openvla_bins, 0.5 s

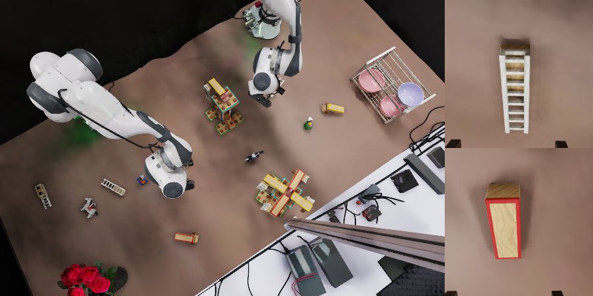R -211 56 1226, -12 -27 96, -97 22 -6, 65. L 264 -321 1301, 32 -19 93, -79 -59 15, 66. Camera 1329, 0 -23 -97

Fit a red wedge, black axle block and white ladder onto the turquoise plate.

126 132 132 128 128 130 190 128 128 128 128 128 128 190
